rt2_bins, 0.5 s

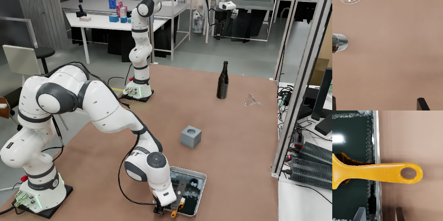R 513 -413 25, 0 17 -99, -1 -99 -17, 38. L 547 508 526, 4 -3 -100, 4 -100 3, 87. Camera 773 -1108 1018, -28 79 -54, 94 34 0

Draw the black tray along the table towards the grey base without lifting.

0 128 128 128 128 128 128 147 128 128 128 128 128 128 0
